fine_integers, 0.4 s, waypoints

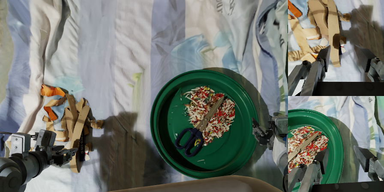R 311 -383 110, 71 0 -70, 0 -100 0, 52. L 292 221 104, 31 -39 -87, -30 -91 30, 48. Camera 103 12 1201, 29 -4 -96, -12 -99 0
31059,-38332,11015,28983,17,12070,5217,29206,22054,10379,27099,-3478,5283,4792

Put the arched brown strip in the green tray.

31068,-38325,11017,28982,11,12040,5188,29487,23726,10539,27022,-3132,5279,4842
